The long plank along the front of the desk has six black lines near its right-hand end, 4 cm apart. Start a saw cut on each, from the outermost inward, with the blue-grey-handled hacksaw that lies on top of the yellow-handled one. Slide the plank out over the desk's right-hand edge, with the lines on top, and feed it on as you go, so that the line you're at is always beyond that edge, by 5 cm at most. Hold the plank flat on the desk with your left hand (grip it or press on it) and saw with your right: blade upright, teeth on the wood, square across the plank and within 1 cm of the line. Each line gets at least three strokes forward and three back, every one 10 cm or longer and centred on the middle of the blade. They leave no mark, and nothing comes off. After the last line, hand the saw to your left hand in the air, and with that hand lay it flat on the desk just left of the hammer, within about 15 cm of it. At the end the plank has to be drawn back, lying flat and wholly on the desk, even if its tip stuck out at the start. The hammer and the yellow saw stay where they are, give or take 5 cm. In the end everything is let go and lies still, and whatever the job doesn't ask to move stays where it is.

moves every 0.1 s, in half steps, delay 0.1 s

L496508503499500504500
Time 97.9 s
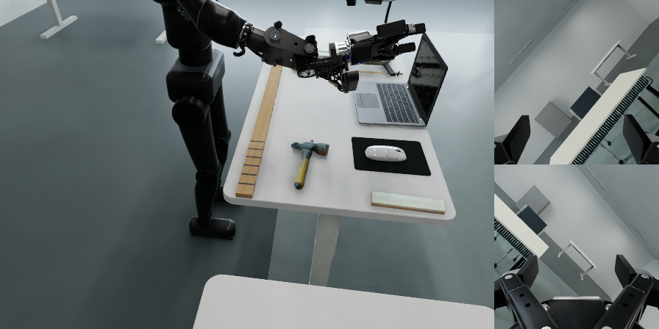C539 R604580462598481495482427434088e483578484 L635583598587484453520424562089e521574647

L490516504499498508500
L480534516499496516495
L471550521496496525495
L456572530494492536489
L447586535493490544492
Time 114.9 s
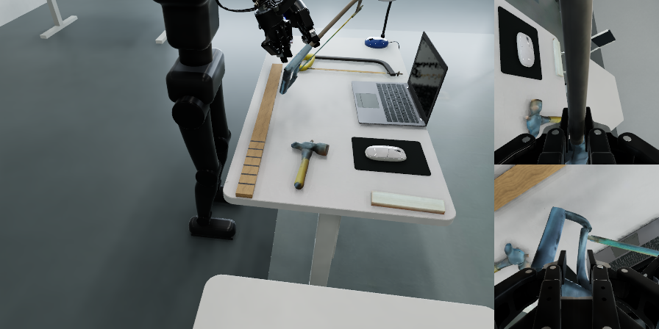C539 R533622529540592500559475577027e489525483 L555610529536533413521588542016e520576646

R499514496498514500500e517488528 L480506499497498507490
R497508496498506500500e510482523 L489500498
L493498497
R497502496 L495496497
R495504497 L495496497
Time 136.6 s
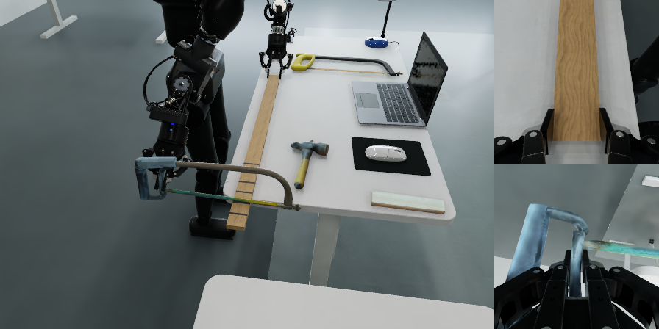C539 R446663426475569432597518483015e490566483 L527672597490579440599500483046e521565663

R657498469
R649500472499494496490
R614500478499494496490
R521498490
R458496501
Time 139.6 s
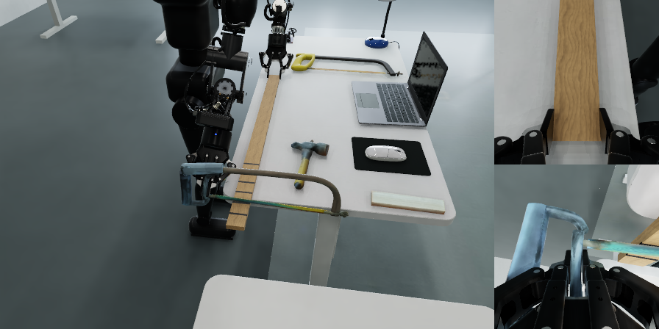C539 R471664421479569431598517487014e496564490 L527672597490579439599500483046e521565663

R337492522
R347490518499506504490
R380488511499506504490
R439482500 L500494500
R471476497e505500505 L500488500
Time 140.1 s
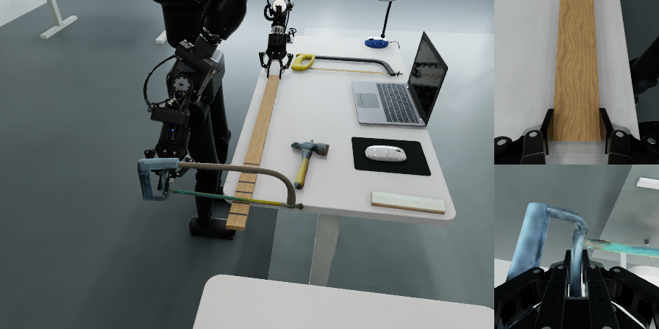C539 R444664427478570432598516486015e490567484 L527672597490579439599500483046e521565663

R516472487e521486519 L502490500
R544474484 L502494500
R585484477 L500496488
R609492473 L498498476
R627496470 L495498460
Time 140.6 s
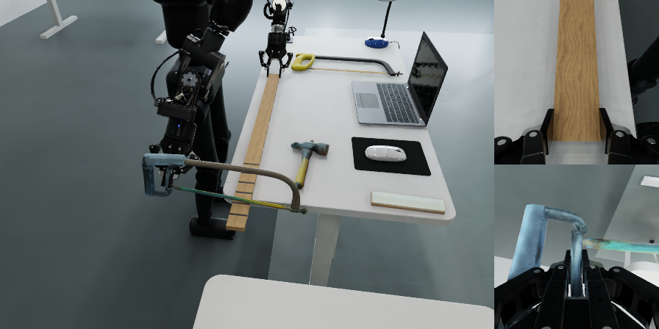C539 R452660425475570433597519484014e495563487 L527671596490579440599500483046e521564663

R623496471 L489498449
R589494475 L488498453
R560494482 L489500461
R522494486 L492502477
R508498488 L496506487
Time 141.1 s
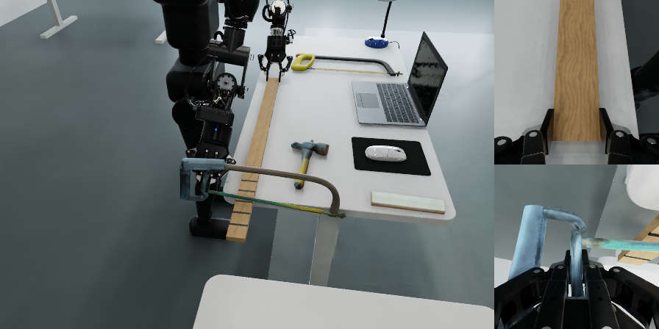C539 R473661422477570433597518485014e499561493 L526671588490579440599500484046e522566659

R498504490 L497506492
R498512490 L495506495
R499510492 L495504495
R499506494 L495502495
R499502496 L495500495
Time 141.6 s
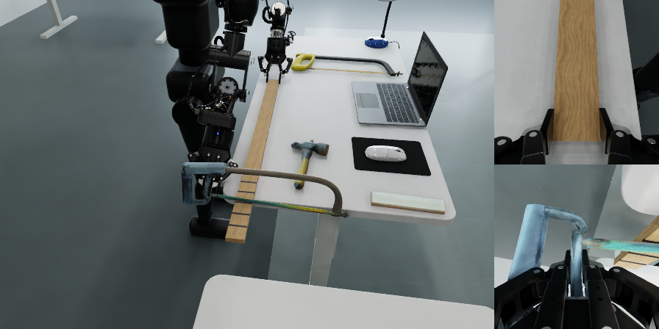C539 R474664421477569432597517485014e498564493 L526672587490579440599500484046e522567658

R499500496 L495500495
R499498496 L495500495
R499498496 L495500495
R499498496 L495500495
R499498496 L495500495
R499498496 L495500495
R499498496 L495500495
R470498501498500500490 L495500495
R438498507 L495500495
R379496519496502503490 L495500495
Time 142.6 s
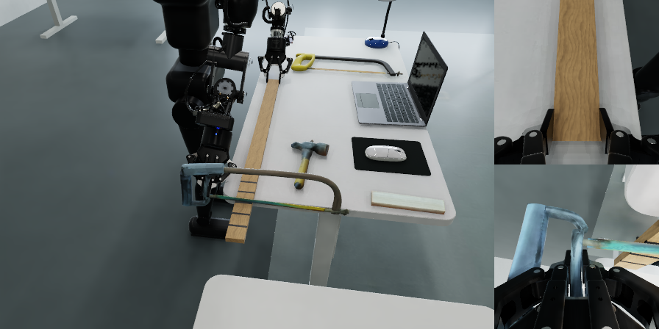C539 R472664421479569431598516486014e497565492 L526672587490579440599500484046e522567658

R344492525497504505490 L497500496
R353490521497506507490
R387492515497504505490
R474496502
R533496492
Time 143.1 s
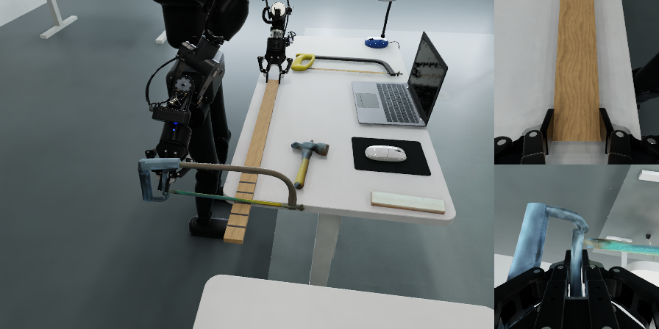C539 R445663425477567429597517485015e492569487 L526672587490579439599500483046e522567658

R614500478
R656502473
R648504476
R615504484
R522500498
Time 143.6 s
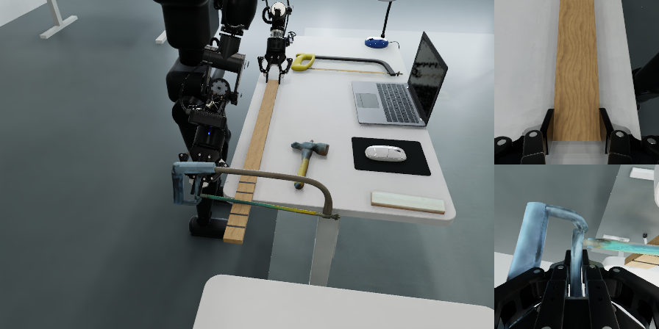C539 R469663421476567429597518484014e497565492 L526672587490579439599500483046e522567658

R461500509
R379496519
R342494523
R352492522499506506490
R385492516501506506490
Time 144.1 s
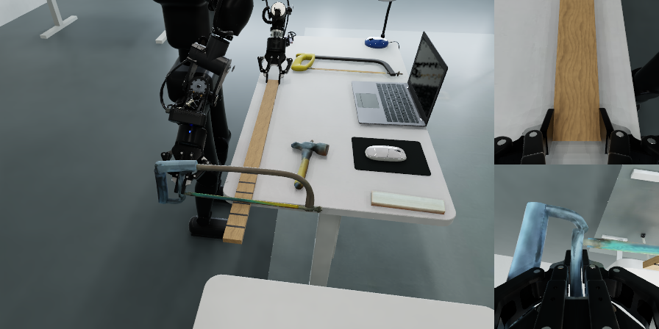C539 R453663424479567429598516486014e494567489 L526672587490579439599500483046e522567658

R474494502
R535494492
R614500480e537480538
R658504475e540480546
R648504478499494496490
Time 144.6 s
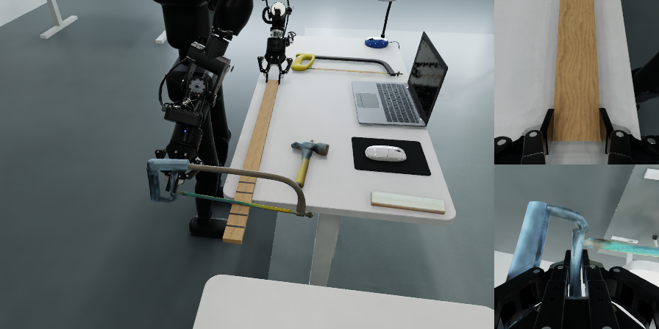C539 R456663423473567430596519482015e495567489 L526672587490579439599500483046e522567658

R615504484499494496490
R520502497
R461502507
R379496519
R340494526
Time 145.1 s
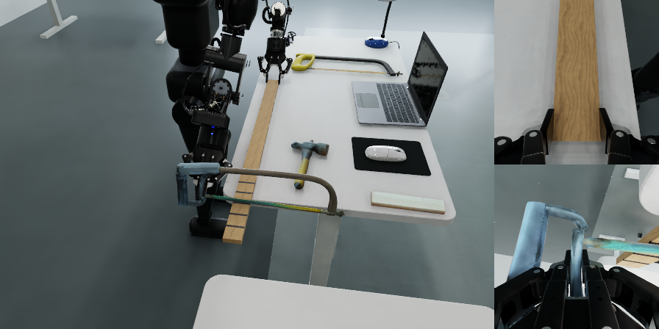C539 R465664422480567429598515487014e497567492 L526672587490579439599500483046e522567658

R350492524499506506490
R383492518499504506490
R474496502
R535496492
R614500478
